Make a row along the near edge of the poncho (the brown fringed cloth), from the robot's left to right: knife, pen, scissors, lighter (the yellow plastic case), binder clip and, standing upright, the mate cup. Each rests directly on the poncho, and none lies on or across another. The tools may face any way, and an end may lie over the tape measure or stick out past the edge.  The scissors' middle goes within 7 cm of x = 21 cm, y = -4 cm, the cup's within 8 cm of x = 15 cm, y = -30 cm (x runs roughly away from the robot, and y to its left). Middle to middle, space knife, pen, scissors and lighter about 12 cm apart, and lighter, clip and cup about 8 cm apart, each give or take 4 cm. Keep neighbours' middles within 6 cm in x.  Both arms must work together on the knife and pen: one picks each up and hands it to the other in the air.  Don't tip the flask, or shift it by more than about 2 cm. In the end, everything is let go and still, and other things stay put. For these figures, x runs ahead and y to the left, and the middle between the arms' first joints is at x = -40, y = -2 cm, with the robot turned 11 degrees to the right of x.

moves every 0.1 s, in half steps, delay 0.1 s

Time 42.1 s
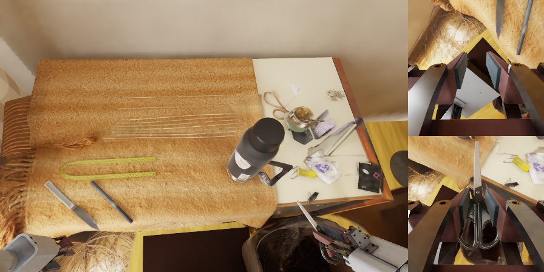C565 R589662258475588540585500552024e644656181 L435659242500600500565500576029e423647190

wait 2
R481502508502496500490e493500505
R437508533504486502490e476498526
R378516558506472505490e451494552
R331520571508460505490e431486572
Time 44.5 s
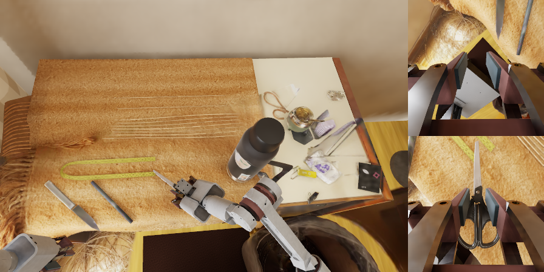C565 R489684286462586534563497578024e589639211 L435659242500600500565500576029e423647190

R404530467490516499490e409470486
R440518477494508497490e443478491
R475504490e476490496
R494500497
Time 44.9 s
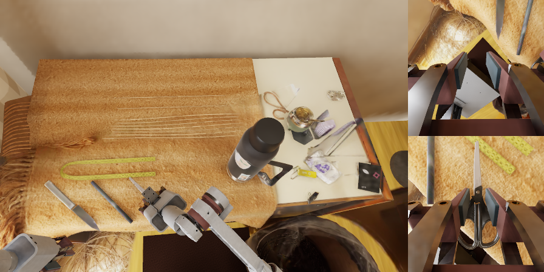C565 R475688282466588532568499573024e575635209 L435659242500600500565500576029e423647190

hold
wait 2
R502510500
R502520500500502502490
R500518500
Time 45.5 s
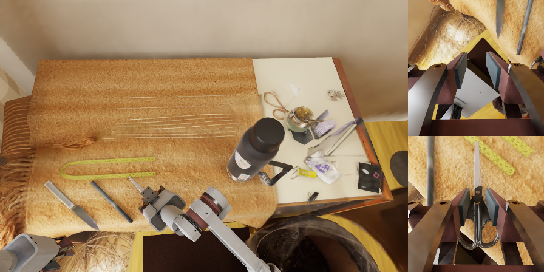C565 R475689282465588533568500573024e575634209 L435659242500600500565500576029e423647190

R502514500
R500508500500500500520
R500502500500500500520
R500500500500500500517
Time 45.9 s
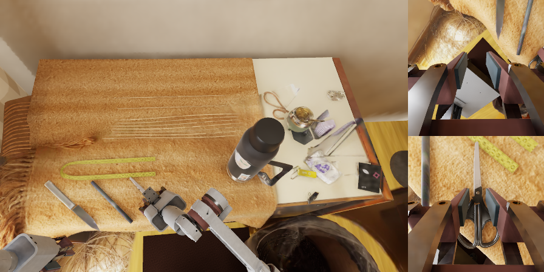C565 R475691282465588533569500572039e575635208 L435659242500600500565500576029e423647190

hold
hold
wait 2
R500476500
R500452500
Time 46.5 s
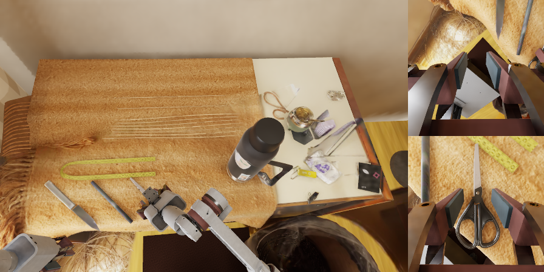C565 R476690282466588533569500573041e577635209 L435659242500600500565500576029e423647190

R537440487496486496500
R576436477493470493500e563494540
R594438478491468491500e573492543
R596438480491468491500
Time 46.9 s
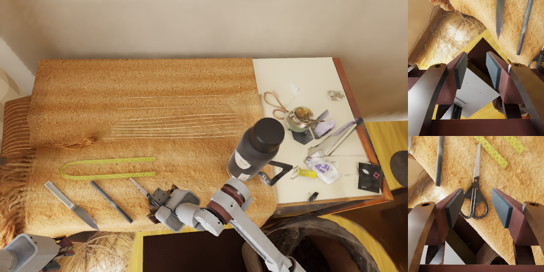C565 R489678277465591522555501583041e584634214 L435659242500600500565500576029e423647190

R592438478491468491500
R594438480491470491500
R592436478493468491500
R592436478493468491500e532480523
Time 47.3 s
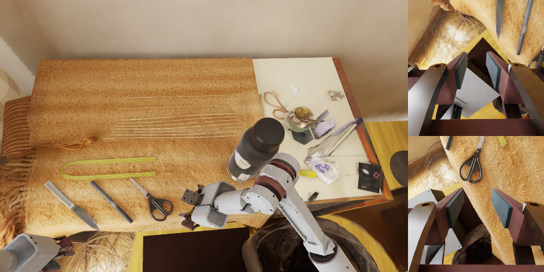C565 R505666271468594508536505593041e594630221 L435659242500600500565500576029e423647190

R592436478493472493500e524484518
R589436474491474493500
R551462486496486496500
R512488503
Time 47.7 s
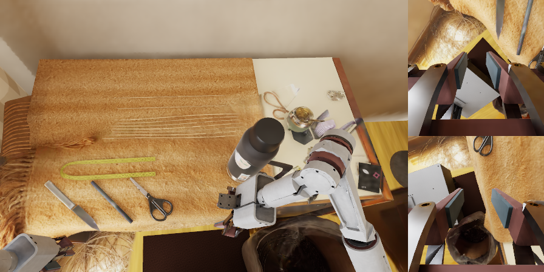C565 R524653266473596496516509598041e601627225 L435659242500600500565500576029e423647190

hold
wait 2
R535504509496500498500e520500502
R620512531492496495500e572500506
R711516547489494493500e626500505
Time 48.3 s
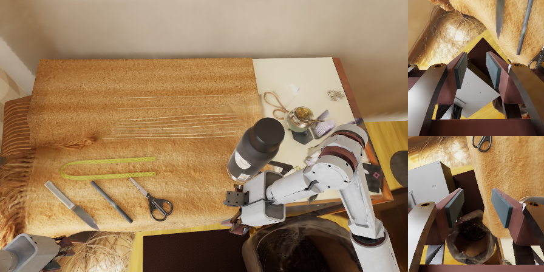C565 R531653267474596494514510599041e606626226 L435659242500600500565500576029e423647190

R757510541484496495500e653494499
R739498523486496497500e643490491
R662494508492498499500e597490489
R568496504e541496494
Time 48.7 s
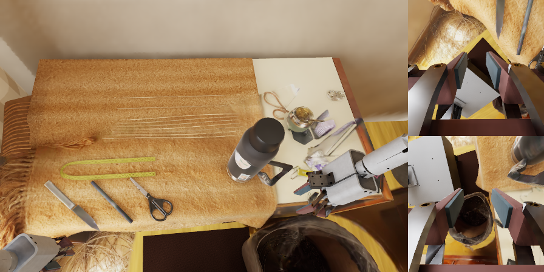C565 R580654274477596484510519598041e632625226 L435659242500600500565500576029e423647190

R514500501
hold
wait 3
R501512514e500500500
R507544555503504506500e506498501
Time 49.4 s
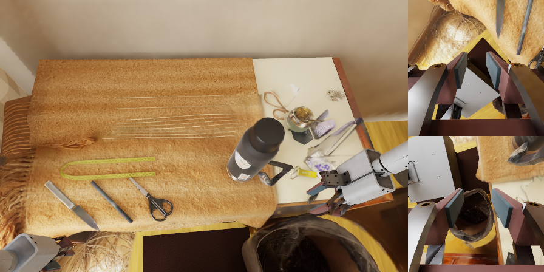C565 R582655275477596483510519598041e636624225 L435659242500600500565500576029e423647190

R526584595507506509500e514500497
R554616615509508507500e518498496
R577628609512508503500e518498496
R585616586510508497500e516500495
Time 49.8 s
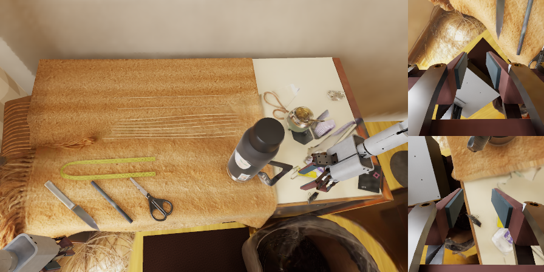C565 R591677298471595493513511599041e638624224 L435659242500600500565500576029e423647190

R562576550506506497500e510498499
R527530516e506500499
R506506503
hold
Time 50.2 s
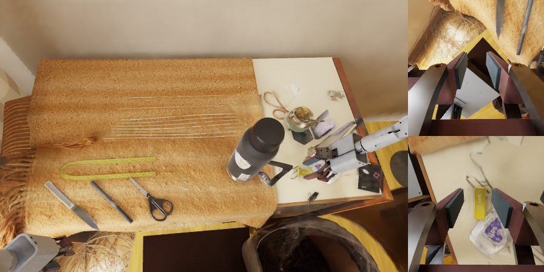C565 R599687304472596496516508598041e640624224 L435659242500600500565500576029e423647190

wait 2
R502510498
R504522498
R504528498
R502530498
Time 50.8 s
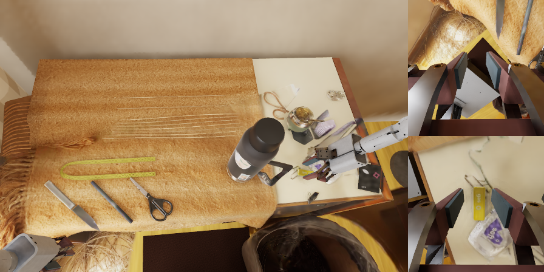C565 R600690305472596497516508598041e640625224 L435659242500600500565500576029e423647190

R500520500
R500508500500500498460
R500502500500500498460e490506497
R500500500500500500471
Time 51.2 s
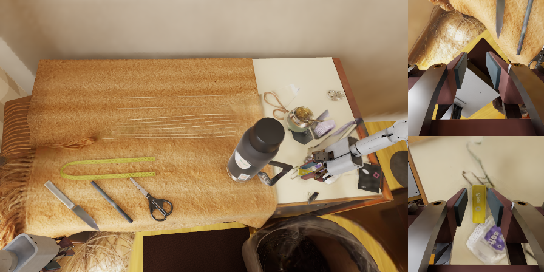C565 R600693305474596497516508598020e639626223 L435659242500600500565500576029e423647190

R496500500500500502481
R500500500500500500481
R500500500500500500481
R500478500
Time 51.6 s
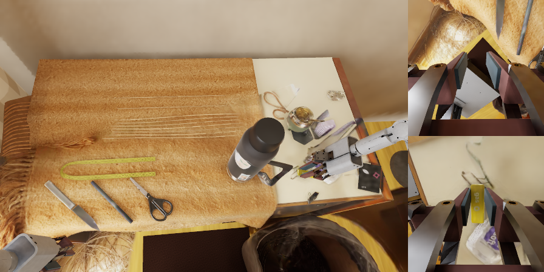C565 R600693305473596497516508598020e639626223 L435659242500600500565500576029e423647190

R500456498
R477444470502514498490
R455440442504530498490
R448442429506532499490
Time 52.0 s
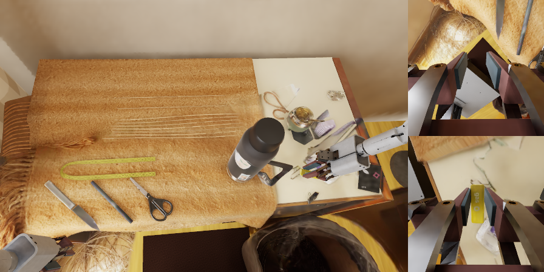C565 R594682298473596501527507596020e640629220 L435659242500600500565500576029e423647190

R446442427506530497490
R446440429506532499490e477542466
R446440429506532499490e468536473
R442438429504532498490
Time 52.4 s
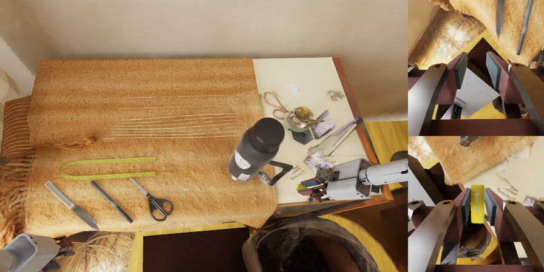C565 R584669283477597510550503586020e638638212 L435659242500600500565500576029e423647190

R442438431504530498490
R465464461504516500490
R491490491
hold
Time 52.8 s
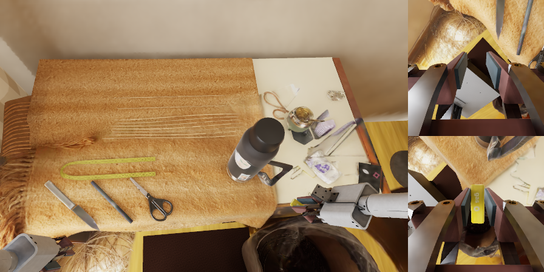C565 R576661274479597515561501579020e632641211 L435659242500600500565500576029e423647190

hold
hold
R469506507502498498490e479500506
R395520525507494495490e432494522
R316532534511486491490e382484536
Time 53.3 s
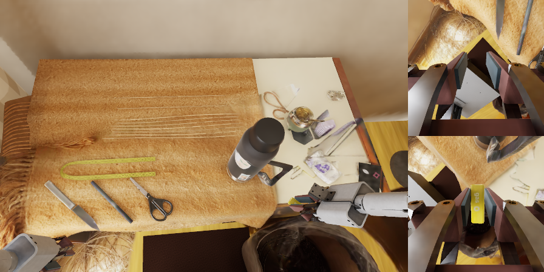C565 R572663276480597516561499579020e628641212 L435659242500600500565500576029e423647190

R279528529517480487490e356474535
R296518518519480486490e363470526
R363506506515486489490e408476514
R444500499507494495490e461488507
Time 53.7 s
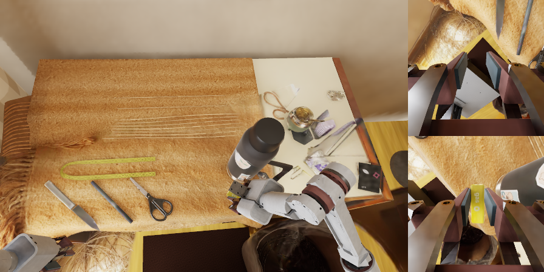C565 R529668281486595527549483585020e604636217 L435659242500600500565500576029e423647190

R490500499
hold
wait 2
R492504505500502502490e494498499
R467514515495508506490e476494500
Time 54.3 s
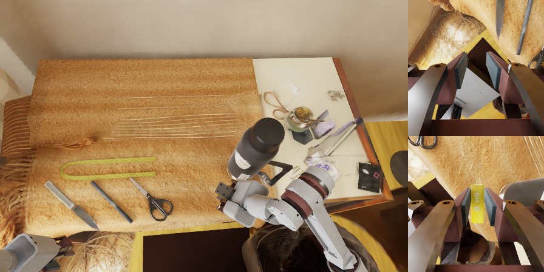C565 R527669281487595527549483585020e598635218 L435659242500600500565500576029e423647190

R438530523491514509490e454486502
R414544524489516511490e436482498
R406556522489518511490e428478496
R407560512489518509490e426476493
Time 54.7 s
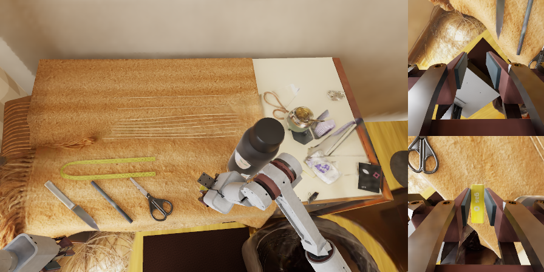C565 R511678287482596522561493579020e589632218 L435659242500600500565500576029e423647190

R417558503489516507490e432476492
R434548496492512503490e444478493
R460530494494508501490e464484495
R484510495e486494497
